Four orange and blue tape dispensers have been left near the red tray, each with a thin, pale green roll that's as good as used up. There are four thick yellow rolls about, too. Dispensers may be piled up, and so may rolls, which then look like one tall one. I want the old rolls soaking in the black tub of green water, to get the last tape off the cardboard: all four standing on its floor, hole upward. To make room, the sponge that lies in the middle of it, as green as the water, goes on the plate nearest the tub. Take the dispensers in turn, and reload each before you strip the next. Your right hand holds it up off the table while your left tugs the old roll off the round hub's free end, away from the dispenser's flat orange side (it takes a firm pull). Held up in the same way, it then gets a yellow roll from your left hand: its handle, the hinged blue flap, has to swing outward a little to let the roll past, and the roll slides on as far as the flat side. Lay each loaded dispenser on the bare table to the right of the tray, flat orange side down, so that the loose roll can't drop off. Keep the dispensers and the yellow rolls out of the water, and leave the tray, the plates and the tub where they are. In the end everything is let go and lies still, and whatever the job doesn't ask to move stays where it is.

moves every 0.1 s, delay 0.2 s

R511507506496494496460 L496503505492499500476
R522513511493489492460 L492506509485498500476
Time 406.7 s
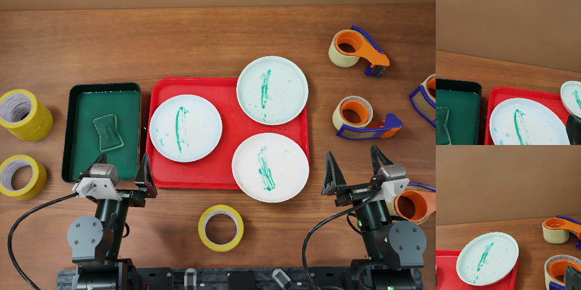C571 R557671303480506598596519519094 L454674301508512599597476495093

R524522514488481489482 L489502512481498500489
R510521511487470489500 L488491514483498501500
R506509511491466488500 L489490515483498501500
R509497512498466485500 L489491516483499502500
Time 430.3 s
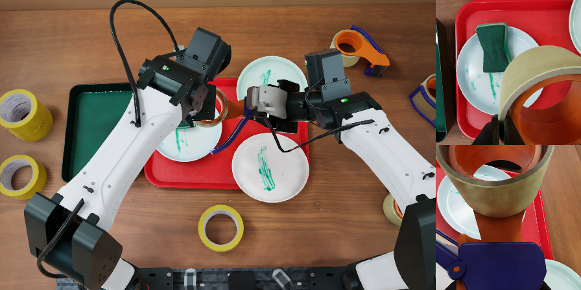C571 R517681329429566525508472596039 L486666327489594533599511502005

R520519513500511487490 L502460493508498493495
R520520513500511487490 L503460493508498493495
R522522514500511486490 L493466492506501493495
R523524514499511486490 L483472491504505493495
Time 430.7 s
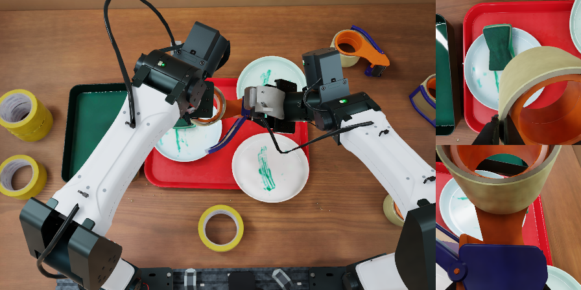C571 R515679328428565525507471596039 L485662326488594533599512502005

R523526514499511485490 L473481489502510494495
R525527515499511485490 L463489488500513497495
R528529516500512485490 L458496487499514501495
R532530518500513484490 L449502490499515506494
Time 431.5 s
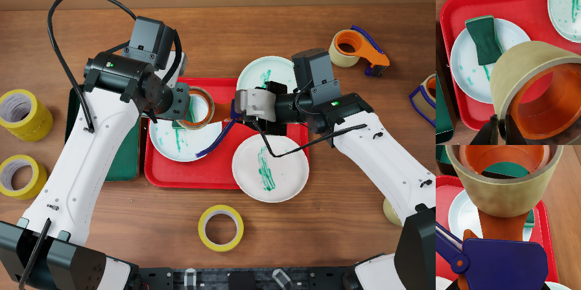C571 R510677325426564520502472596039 L477661324514596526598491483007

R550533532501520481490 L424512489500511524493
R555535536501523480490 L431510489500506527493
R559536540501525479490 L435507490501501529493
R560537541501526479490 L436507490501498529493
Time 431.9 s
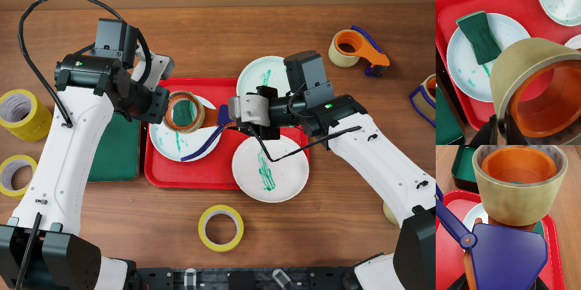C571 R506675322422560514496472596037 L470663323525594522593483468008

R560537541501526479490 L436507490500497528493
R560537541500526479490 L436507490500497528492
R560537541500526479490 L436507490500496528492
R560537541501526479490 L436507490500496528492
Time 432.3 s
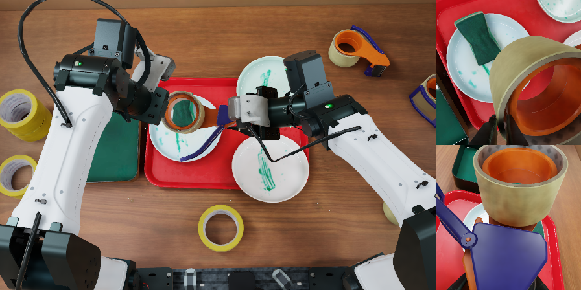C571 R505675322422560514495472596037 L470663323526594522592483465008

R560537541501526479490 L436507490500496528492
R560537541500526479490 L436507490500496528492
R560537541500526479490 L436507490500496528492
R560537541500526479490 L436507490500496528492
R560537541500526479490 L436507490500495528492
R500500500500500500490 L500500500500500500492
hold
R503502503 L497500500
R504502504 L496500499
R505503504 L496501499
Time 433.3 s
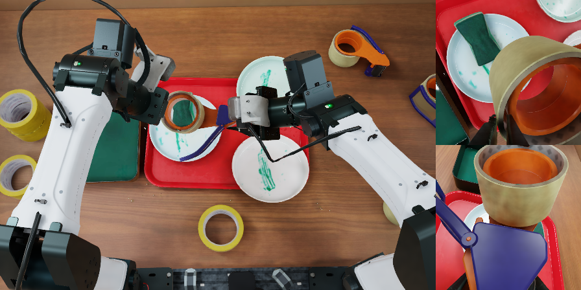C571 R505675322421560514495472596037 L470663323526594522592483464008

R505503504500502498490 L496501499
R505503504500502498490 L496501499
R505503504500502498490 L496501499501493504492
R504503504500502498490 L497501500502487507492
R504503504500502498490 L496501498502481509492
R504502504 L494501498504477511493
R503502503499504497490 L491491495504481508493
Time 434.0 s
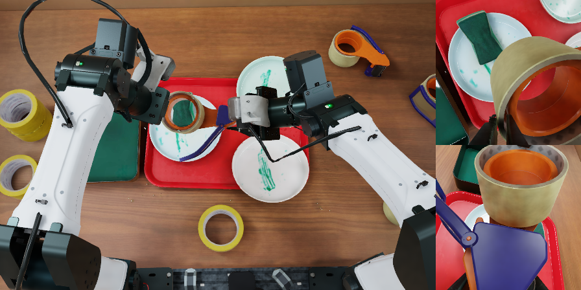C571 R505675322421560514495471596037 L470663323523595523594485468007

R502501503499505495490 L488482493504486504494
R502502504498507493490 L487474492504491502495
R503501505498509491490 L488466493506493501495
R505504507499510491490 L490469497507494500495
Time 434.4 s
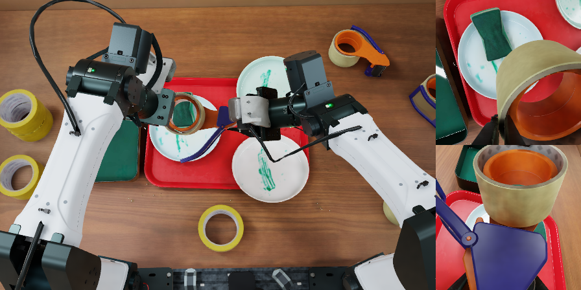C571 R505675321421561512494473596037 L471663322514596525597492478006

R508508509500511489490 L491468498508495498495
R508509510500511489490 L492470496507495498495
R505505508500510491490 L491475497505494498496
R501500506500507495490 L491482499504494498496
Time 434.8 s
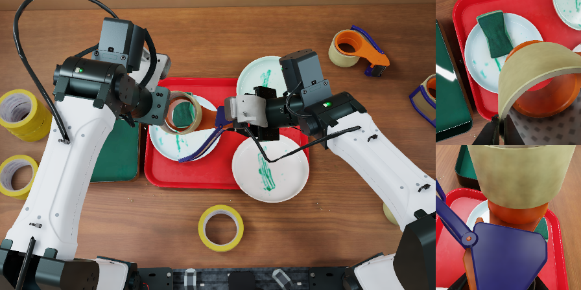C571 R506675321426566514496475597037 L469656320513595528597493478005

R497495503500505498490 L495484500504495497496
R495492501500503499490 L497485499503495497496
R494491500500503499490 L498483499503495496496
R492490500 L498483499504495496496
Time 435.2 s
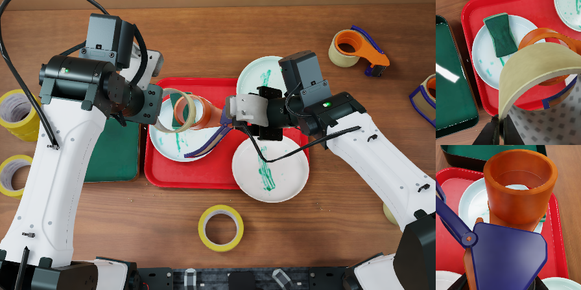C571 R509678322433572519502476597037 L467652319512595529597494478005

R491490499500502500490 L498484499504495496496
R491490498500501500490 L498485498503495496496
R491490498 L499486499503495496496
R491491499 L501488500503495496496
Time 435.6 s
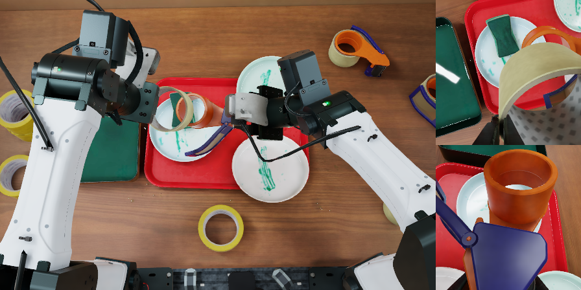C571 R509678323436574520504476597037 L466650319512595530597495478005

R491491499 L502491500503495496496
R493492498 L502492499502495496496
R496495499 L502492499502495496496
R498496500 L502492499502495496496
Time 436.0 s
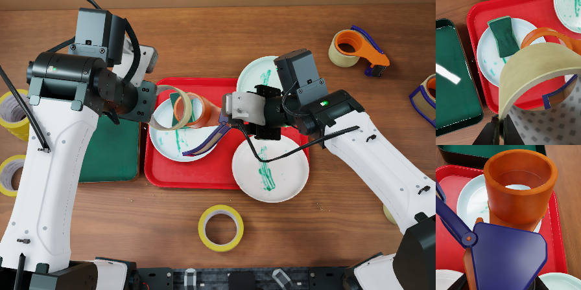C571 R508676323436574520504476597037 L465649319512594531597495478005

R499497500 L502493499502495496496
R499497500 L502494500502496496496
R499498500 L501497501501497497496
R499498500
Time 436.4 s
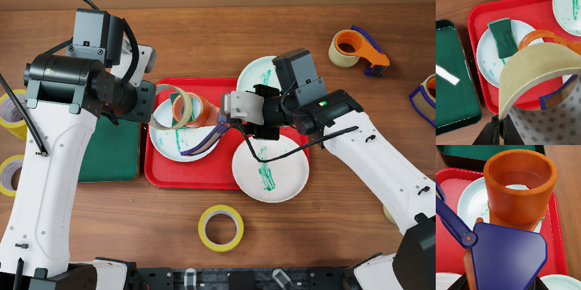C571 R507676322436574520504477597037 L466647319513594532598494480005

R500498500 L500501502
hold
R500498500
hold
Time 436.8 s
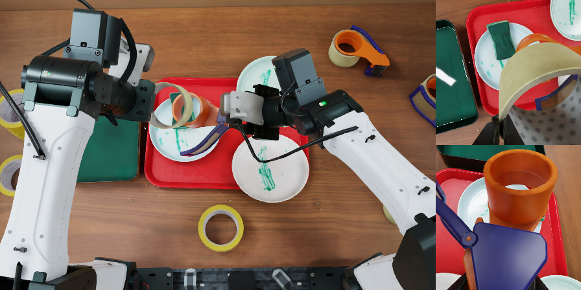C571 R507676322436574520504477597037 L466646319514593533598491483005

hold
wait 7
L485502498496504502496
L470504497493508504496
L463503498492511506496
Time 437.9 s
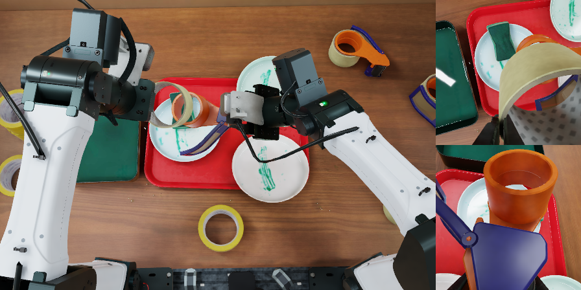C571 R507675322435573521504476597037 L465646319514593533598491483005

L465508501493515506496
L466513501492517506496
L464516500492517506496
L474513501494515505496
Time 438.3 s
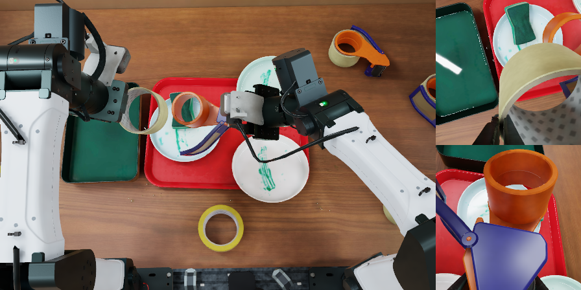C571 R507675322435573521504476597037 L452648317511597524598494479005

L474516500494515505496
L472519499493514505496
L465524498491514506496
L472521498492512505496
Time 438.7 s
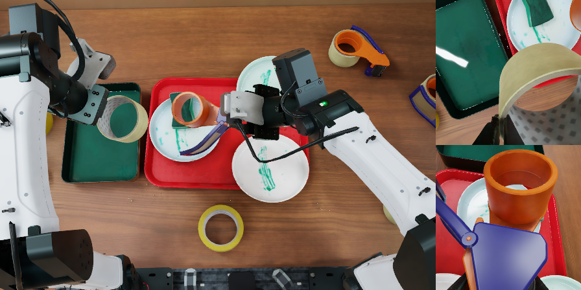C571 R507675322435573521504476597037 L442652317509598516595496468005

L473525496492512505496
L472528495491512505496
L467535494489513506496
L474532495490511505496
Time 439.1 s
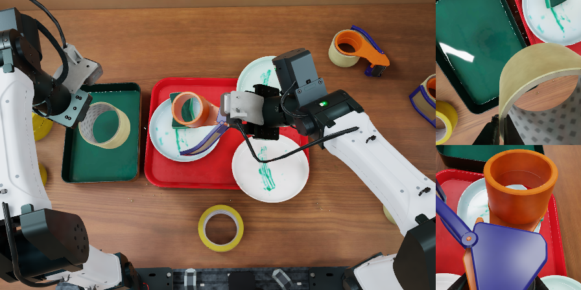C571 R507675322435573521504476597037 L432657317506599511592499460005

L475533495490511505496
L474535494490511505496
L472538493489511504496
L476535492489509503496
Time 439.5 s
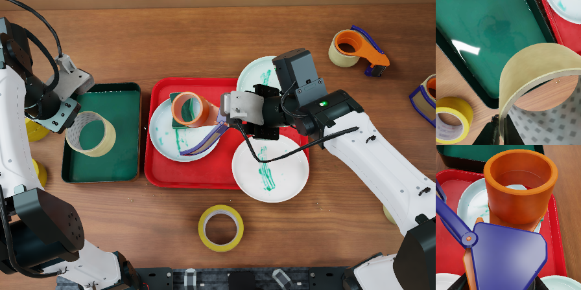C571 R507675322435573521504476597037 L423665317502600505588501452005

L481530493491509503496
L485526494492508503496
L488525494492507502496
L489524494492505501496
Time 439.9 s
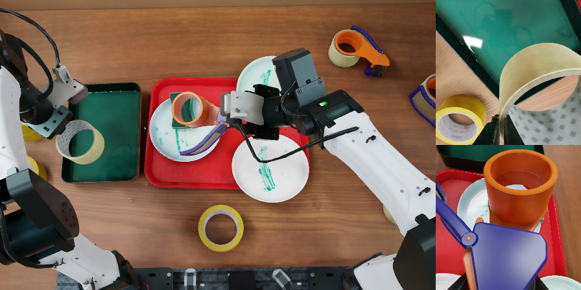C571 R507675322435573521504476597037 L416673316499600500584501447005

L491522493493504501496
L493520493493504501496
L494518493493504501496
L494518494493504501496
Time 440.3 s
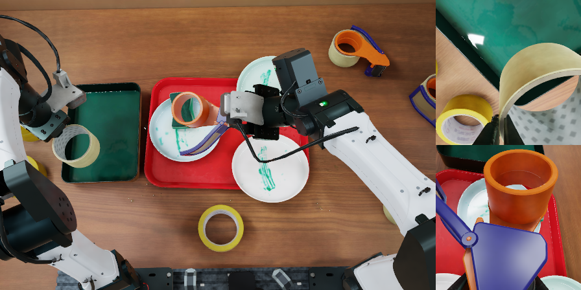C571 R507675322435573521504476597037 L412677316497600498583501444005

L494519494493503500496
L494518494493503500496
L496515494494502500496
L498513494495502500496
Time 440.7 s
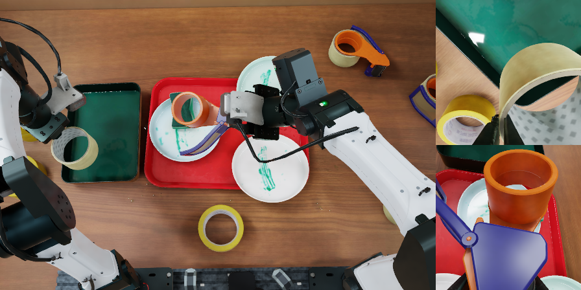C571 R507675322435573521504476597037 L411679316496600496581501442005

L499511495495502500496
L500510494495502500496
L500510495495502500496
L500510495495501499496
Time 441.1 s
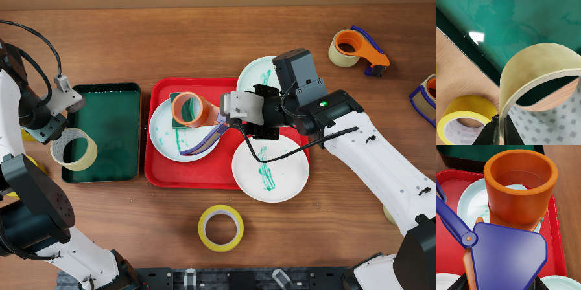C571 R507675322435573521504476597037 L410680316496600496581501441005

L500509496496501499496
L500506496497501499496
L500502497
hold
